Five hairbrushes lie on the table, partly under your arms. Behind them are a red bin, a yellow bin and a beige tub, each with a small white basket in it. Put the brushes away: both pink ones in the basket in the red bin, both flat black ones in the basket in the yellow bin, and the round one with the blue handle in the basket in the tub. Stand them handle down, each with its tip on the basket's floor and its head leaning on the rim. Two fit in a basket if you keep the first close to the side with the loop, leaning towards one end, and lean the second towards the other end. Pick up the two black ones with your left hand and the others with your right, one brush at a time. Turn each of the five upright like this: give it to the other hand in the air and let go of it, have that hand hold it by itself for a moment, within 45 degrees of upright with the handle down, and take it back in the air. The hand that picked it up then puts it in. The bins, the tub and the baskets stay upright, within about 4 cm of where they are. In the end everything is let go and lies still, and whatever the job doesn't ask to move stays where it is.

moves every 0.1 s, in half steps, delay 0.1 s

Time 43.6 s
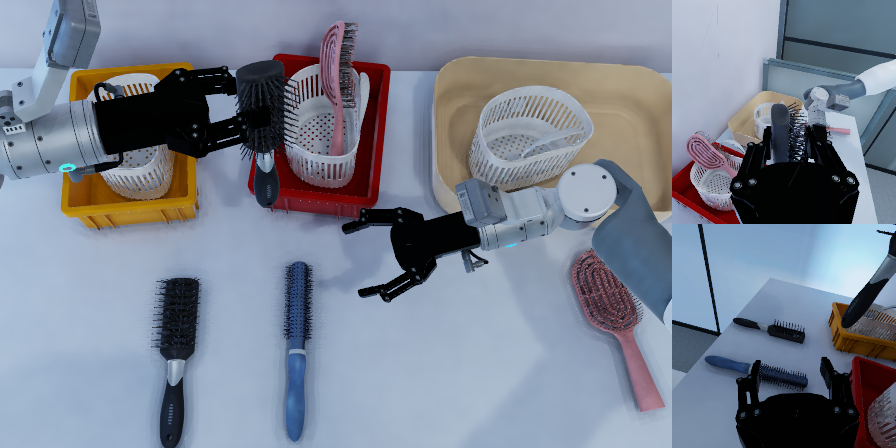C564 R505676319406526479473479594071e598628267 L483626342594510533534490407038e381610250

R489500490513488487500 L468502528493482504490
R490510483517482481500 L457506542491474505490
R489502490513488487500 L466502529495482503490
R491504489512488486500 L468502528493482504490
R491510485517484481500 L457508542490474506490
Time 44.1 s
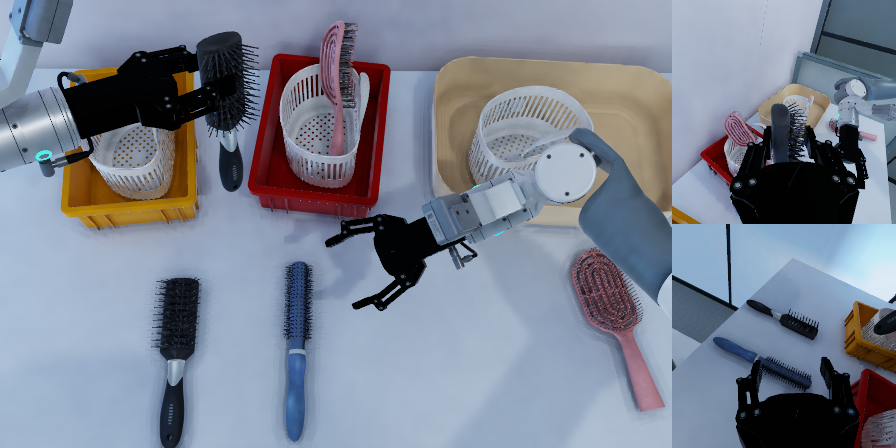C564 R503677315414541471458471586071e596622270 L473627351585517549552485416038e379609247

R489502490513488487500 L468502528495482503490
R491502489513488487500e487464513 L471502529495482503490
R491508485518482480500e482456513 L458508543490474506490
R490504487514486485500 L471502529493482504490e500506500
R488502488513488487500 L471498529496482505490e501508502
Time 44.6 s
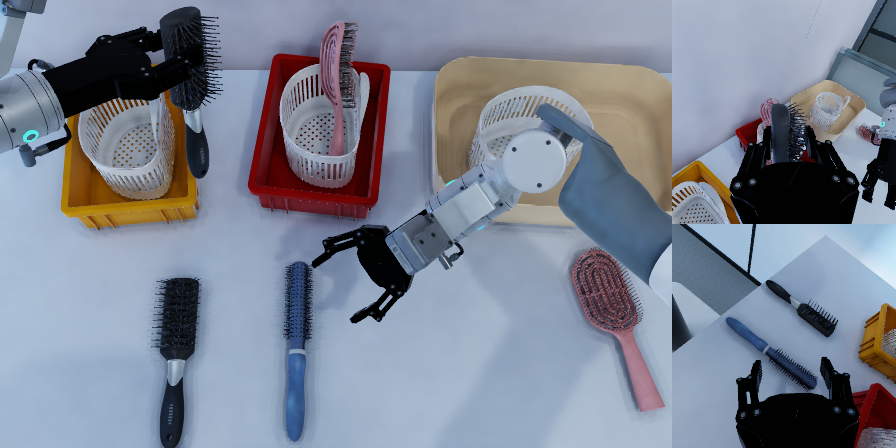C564 R500678311426559466440467573071e593614273 L463629362571526566570482431038e379608246

R493510484517484481500 L459510541491474505490
R488502488513488487500 L473506530493482504490
R489502490513488487500 L475504531493484504490
R491510485518482480500e474458511 L461502544491476505490
R488502488513486487500e477462509 L472498531495482503490
